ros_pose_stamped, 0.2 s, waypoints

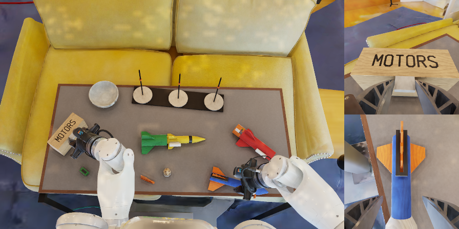R 255 -251 270, 9 32 -94, 97 -22 2, 53. L 394 382 294, 41 71 -57, 87 -50 0, 26. Camera -14 3 1459, 41 0 -91, 5 -100 2
right_pose: {position: {x: 0.2554, y: -0.2508, z: 0.2703}, orientation: {x: -0.770, y: -0.615, z: -0.137, w: 0.098}}
right_gripper: {position: 0.0528}
left_pose: {position: {x: 0.3941, y: 0.3817, z: 0.2938}, orientation: {x: -0.767, y: -0.445, z: -0.400, w: 0.233}}
left_gripper: {position: 0.0260}

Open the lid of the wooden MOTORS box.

right_pose: {position: {x: 0.2553, y: -0.2507, z: 0.2703}, orientation: {x: -0.770, y: -0.616, z: -0.136, w: 0.098}}
right_gripper: {position: 0.0517}
left_pose: {position: {x: 0.3949, y: 0.3834, z: 0.2981}, orientation: {x: -0.767, y: -0.445, z: -0.400, w: 0.232}}
left_gripper: {position: 0.0238}
